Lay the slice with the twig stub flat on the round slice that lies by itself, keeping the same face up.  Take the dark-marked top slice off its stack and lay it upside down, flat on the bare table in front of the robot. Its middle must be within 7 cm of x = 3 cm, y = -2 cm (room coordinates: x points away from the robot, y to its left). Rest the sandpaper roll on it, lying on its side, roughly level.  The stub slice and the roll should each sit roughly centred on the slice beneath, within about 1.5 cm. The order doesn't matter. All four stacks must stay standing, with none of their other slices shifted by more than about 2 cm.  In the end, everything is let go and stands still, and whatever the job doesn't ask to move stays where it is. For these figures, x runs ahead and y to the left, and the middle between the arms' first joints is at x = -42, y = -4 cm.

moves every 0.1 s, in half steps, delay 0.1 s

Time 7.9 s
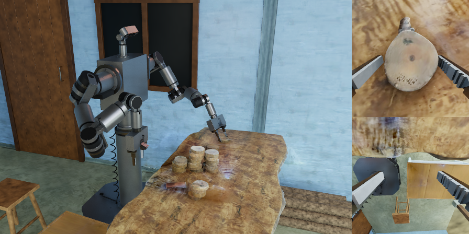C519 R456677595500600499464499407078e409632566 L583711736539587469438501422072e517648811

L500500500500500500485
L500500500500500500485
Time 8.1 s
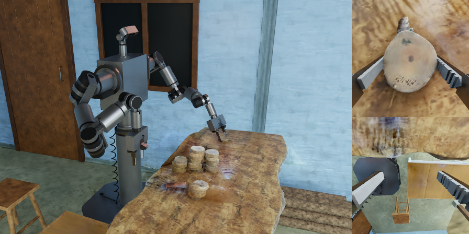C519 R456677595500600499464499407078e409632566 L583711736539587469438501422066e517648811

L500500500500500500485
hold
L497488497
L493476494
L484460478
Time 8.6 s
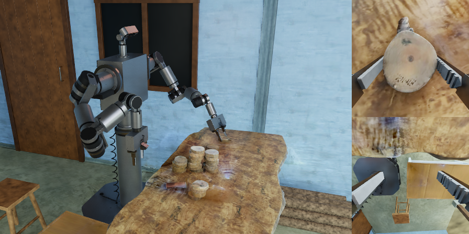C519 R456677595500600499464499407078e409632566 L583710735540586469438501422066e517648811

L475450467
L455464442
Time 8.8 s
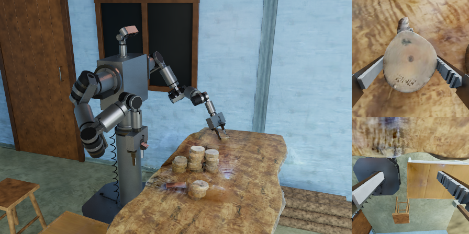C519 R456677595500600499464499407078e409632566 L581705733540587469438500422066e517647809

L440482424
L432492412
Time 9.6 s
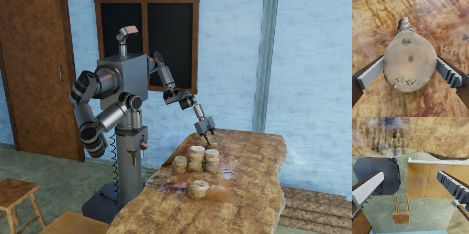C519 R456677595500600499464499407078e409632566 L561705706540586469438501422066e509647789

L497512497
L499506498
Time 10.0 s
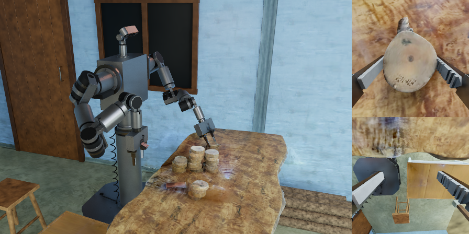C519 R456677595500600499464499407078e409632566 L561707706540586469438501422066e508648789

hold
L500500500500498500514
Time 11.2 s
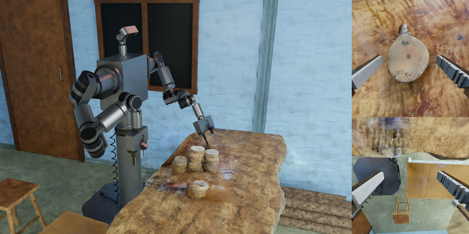C519 R456677595500600499464499407078e409632566 L559702706540586469438500421079e509648790

L493456569
L494466589
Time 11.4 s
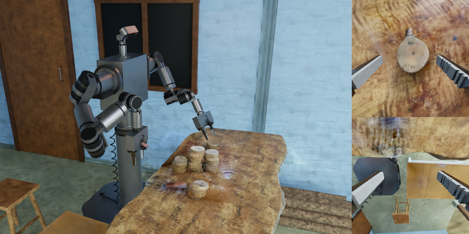C519 R456677595500600499464499407078e409632566 L558695712540586468438500422079e510649795

L495472602e493534573
L497476601e487532569
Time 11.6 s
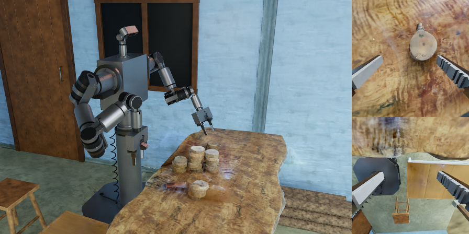C519 R456677595500600499464499407078e409632566 L558692719540586468438500422079e511651800

L497478595
L498484569
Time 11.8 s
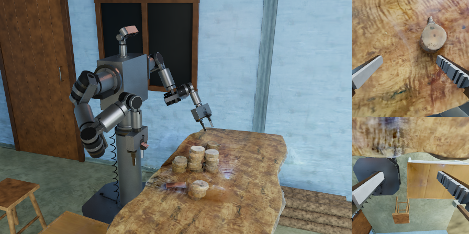C519 R456677595500600499464499407078e409632566 L557689732540586468438500422079e510655809

L499490543
L499496520
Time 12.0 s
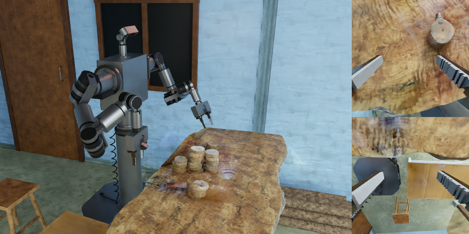C519 R456677595500600499464499407078e409632566 L557688738540586469438501421079e510656813

L500498506
hold
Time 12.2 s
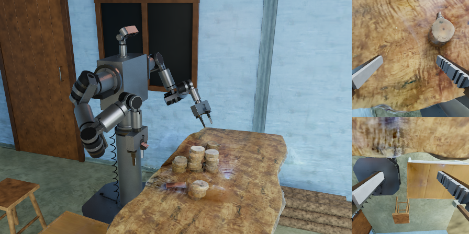C519 R456677595500600499464499407078e409632566 L557687740540586469438500422079e510656815

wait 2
R508502497499500496500
R516502496497500491500
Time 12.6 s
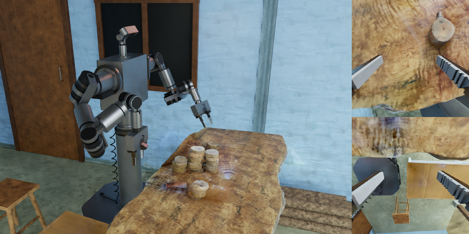C519 R456677595500600499464499407078e409632566 L557687740540586469438500422079e510656815

R531506493492502479500
R546508487489504470500e474492488
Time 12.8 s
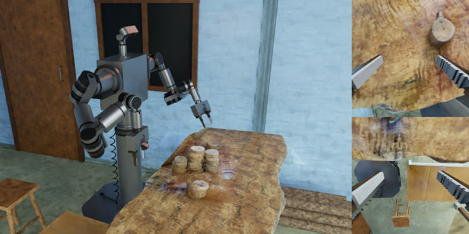C519 R458677594503600498464499407078e408632566 L557687740540586469438500422079e510656815

R560512484484504463500e469498490
R567512480482506458500
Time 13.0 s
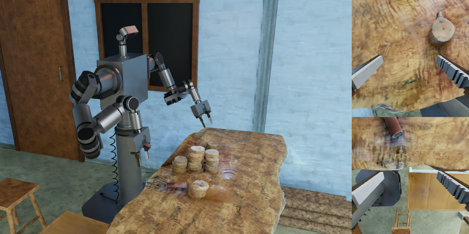C519 R464678593517598492462499408078e405632565 L557687740540586469438500422079e510656815

R570514481482506458500
R570512481480504458500
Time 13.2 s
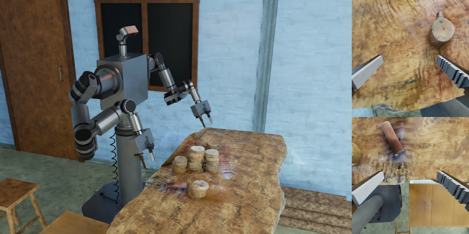C519 R472679591533593485460499408078e401634566 L557687740540586469438500422079e510656815

R570512483480504456500
R570512483480504456500e462548531
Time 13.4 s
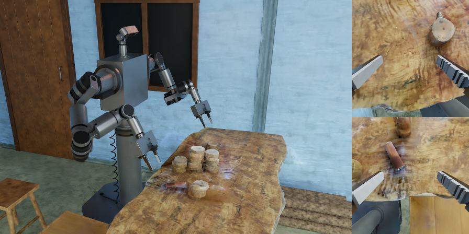C519 R478680589543588479458499409078e398636567 L557687740540586469438500422079e510656815

R568512483480504456500e464550537
R567514486480504458500
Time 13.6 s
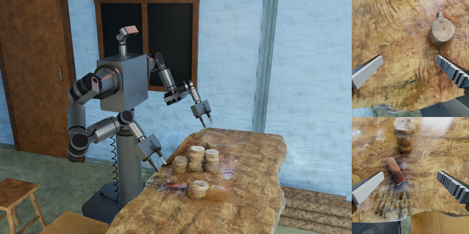C519 R487682586560574470456499410078e394642570 L557687740540586469438500422079e510656815

R568514483479504459500
R569510485478504457500
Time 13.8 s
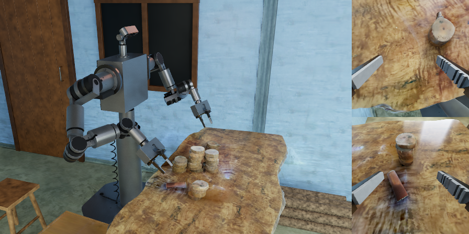C519 R495683584570562464454500411078e391647574 L557687740540586469438500422079e510656815

R569510485477502460500
R569512485477502461500
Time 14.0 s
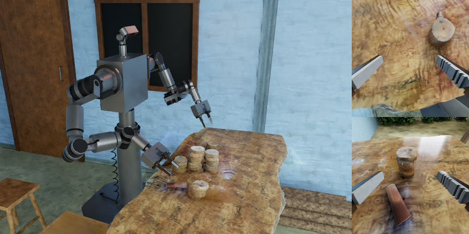C519 R502684582578547458453500412078e391650578 L557687740540586469438500422079e510656815

R565514485482502468500
R562516484485500476500
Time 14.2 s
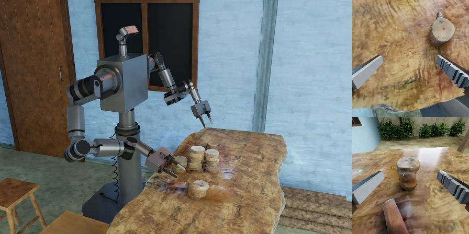C519 R509686580583532454452500413078e393654581 L557687740540586469438500422079e510656815

R553514481491500486500
R543514484493500494500
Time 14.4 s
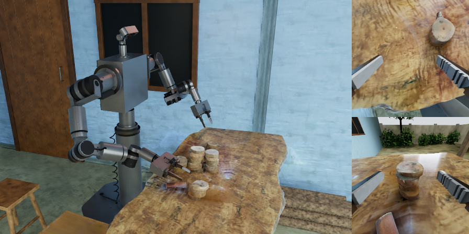C519 R514688579585525453451501413078e396655584 L557687740540586469438500422079e510656815

R529510487
R519506493
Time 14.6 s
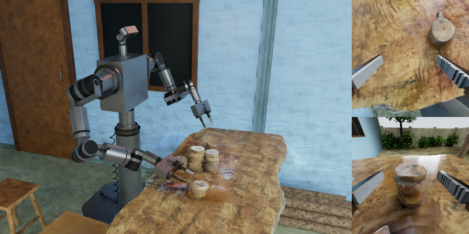C519 R519690576585522452451500413078e400656585 L557687740540586469438500422079e510656815

R508502497
hold
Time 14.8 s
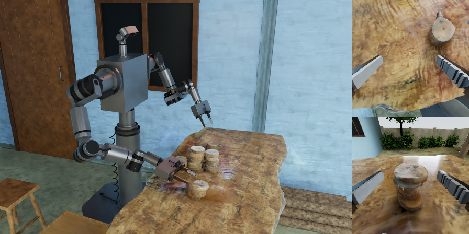C519 R521690576585522452451499413078e401656586 L557687740540586469438500422079e510656815

hold
hold
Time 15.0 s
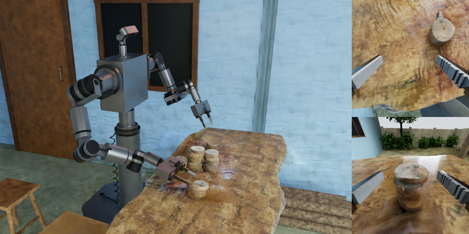C519 R521690576585521452451499413078e401655586 L557687740540586469438500422079e510656815

R506502498
R511504494
R521506488
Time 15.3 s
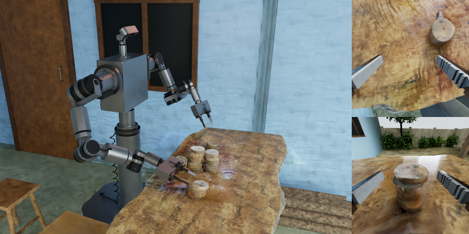C519 R521691575585522452451499413078e402655586 L557687740540586469438500422079e510656815

R528510483
R529510485
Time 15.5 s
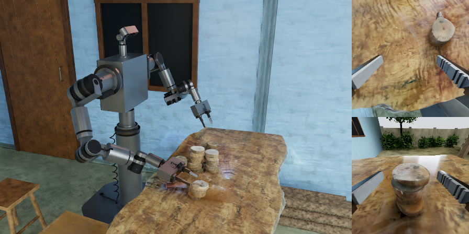C519 R524691574585522452451499413078e404655586 L557687740540586469438500422079e510656815

R527510486
R525510487
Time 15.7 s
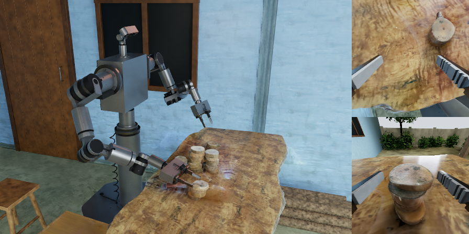C519 R526692572585522452451499413078e406655586 L557687740540586469438500422079e510656815

R522510490
R515506494
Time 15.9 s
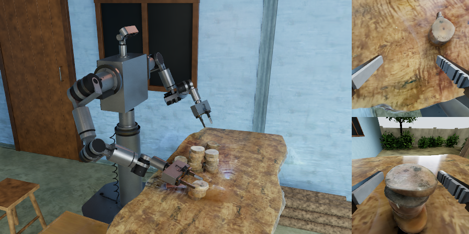C519 R529694571585522452451499413078e409655587 L557687740540586469438500422079e510656815

R509502497
R506502498500500500472
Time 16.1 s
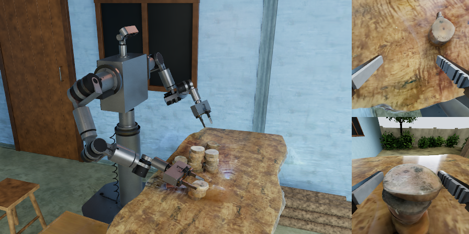C519 R530694570585522452451499413078e410654588 L557687740540586469438500422079e510656815

R502500499500500500472
R500500500502500499479
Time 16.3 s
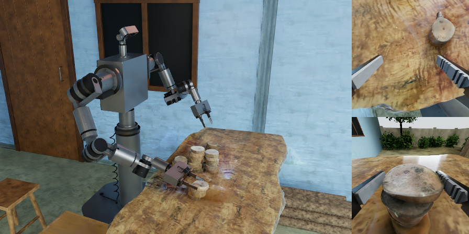C519 R531695570585522452451499413071e411654588 L557687740540586469438500422079e510656815

R500500500500500500479
R500500500500500500479
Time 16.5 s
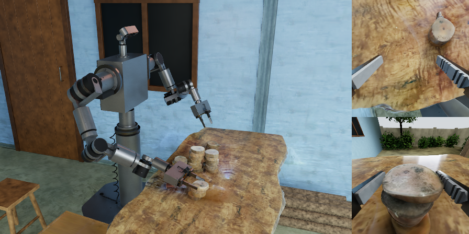C519 R531695570585522452451500413071e411654588 L557687740540586469438500422079e510656815

hold
R498494501
R496488501
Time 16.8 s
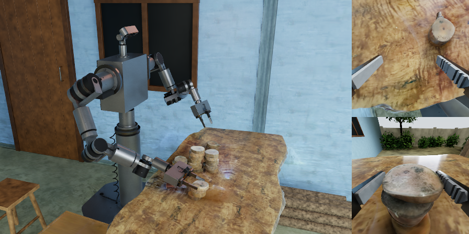C519 R531694570585522452451500413071e411654588 L557687740540586469438500422079e510656815

R490476512506500498490
R481466524513500495490
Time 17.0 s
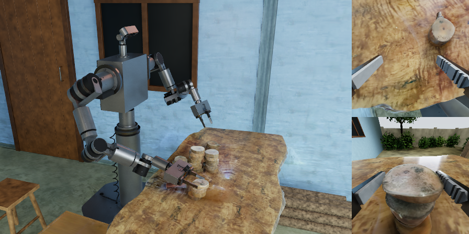C519 R531693571585521453452500413071e410654587 L557687740540586469438500422079e510656815

R469460548530500489490
R458458566543502484490
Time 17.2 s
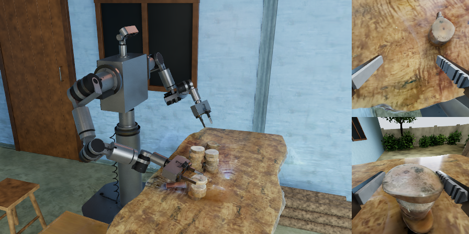C519 R529688575586522455452509413071e406654586 L557687740540586469438500422079e510656815

R450460584553502481490
R446462597561504480490
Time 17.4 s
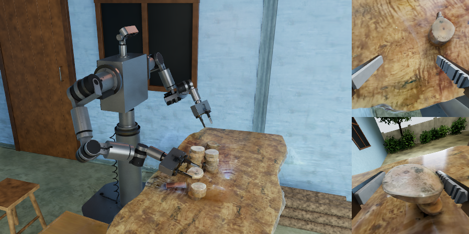C519 R524683583588524458453527416071e402656586 L557687740540586469438500422079e510656815

R445462599563504481490
R445462601563504481490
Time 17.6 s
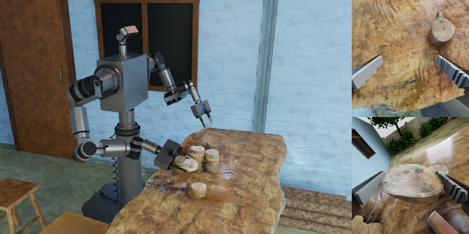C519 R519680590588526461453543423071e398658588 L557687740540586469438500422079e510656815

R451472605568506483490
R459482609571508485490
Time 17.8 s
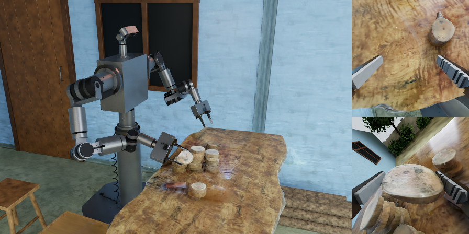C519 R514675601590528467457564436071e393661592 L557687740540586469438500422079e510656815

R469496614577510484490
R477508617582512487490
